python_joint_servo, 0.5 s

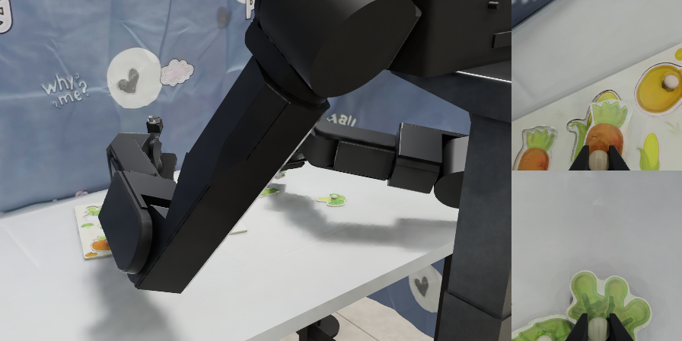R joints -24 13 44 -91 -14 -52 59, 503 -139 53, 71 -13 -70, -17 -98 1, 13. L joints 31 -16 -20 70 26 -31 -51, 564 117 53, 52 -49 -71, -69 -72 -1, 12. Camera -411 609 510, 74 -56 -37, -60 -80 0
right.servo_j([-0.418, 0.231, 0.773, -1.584, -0.238, -0.916, 1.034])
right.gripper.move(0.013)
left.servo_j([0.550, -0.271, -0.349, 1.215, 0.454, -0.541, -0.893])
left.gripper.move(0.012)

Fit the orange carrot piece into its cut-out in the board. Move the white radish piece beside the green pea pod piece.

right.servo_j([-0.358, 0.154, 0.887, -1.646, -0.033, -1.054, 1.165])
right.gripper.move(0.000)
left.servo_j([0.629, -0.319, -0.355, 1.005, 0.436, -0.640, -0.758])
left.gripper.move(0.005)
